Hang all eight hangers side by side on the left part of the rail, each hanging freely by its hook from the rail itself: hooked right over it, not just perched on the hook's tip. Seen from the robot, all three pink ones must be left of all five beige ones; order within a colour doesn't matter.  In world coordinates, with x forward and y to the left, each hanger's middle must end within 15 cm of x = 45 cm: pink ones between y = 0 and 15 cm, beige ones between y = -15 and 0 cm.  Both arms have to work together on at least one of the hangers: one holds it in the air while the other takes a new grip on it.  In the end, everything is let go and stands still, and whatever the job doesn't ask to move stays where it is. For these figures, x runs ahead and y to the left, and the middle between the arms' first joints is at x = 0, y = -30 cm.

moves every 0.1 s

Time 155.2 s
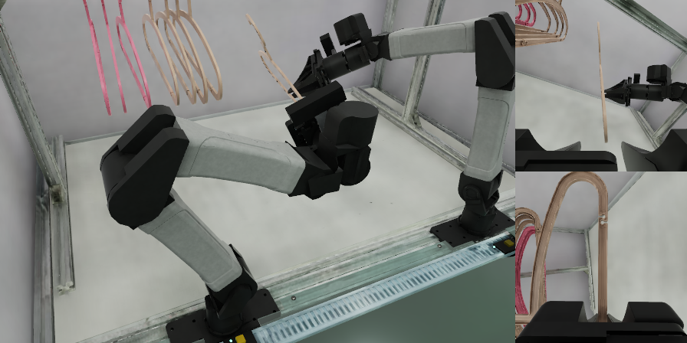C536 R522605476412546510547588507011 L533600423483501598588456516058

L500496500
L500496500
L500496500
L501496500
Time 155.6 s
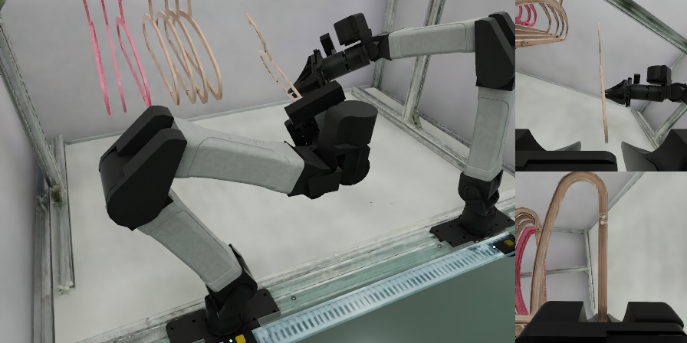C536 R522605476412546510547588507011 L533599423483501598588456516058

L501497500
L501498501
L501498501
L501498501
L501497501
L501497501500499500500
L501496501499498499500
L502496501
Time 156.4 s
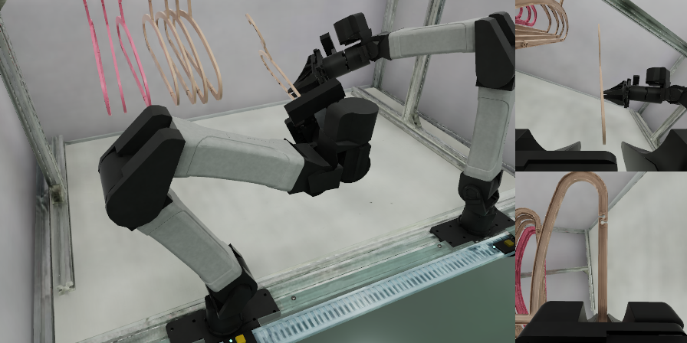C536 R521604476412546510547588507011 L534597423483501598587454516058

L502499501498497501500
L501503501497497502500
L501505501496496503500
L500506502496496504500
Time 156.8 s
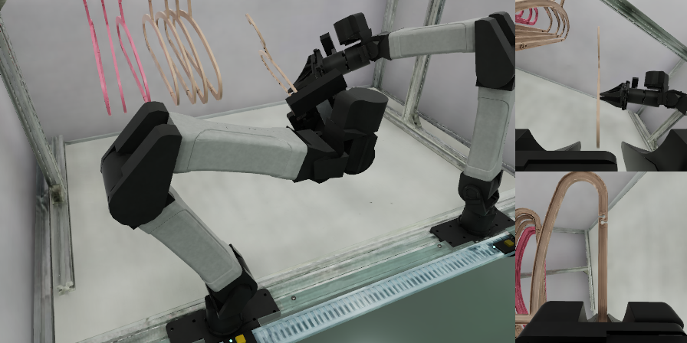C536 R521604476412546510547588507011 L535595424482503598586452518058

L500507502496496504500
L498509505496496504500
L497509507497497504500
L495509512498497504500
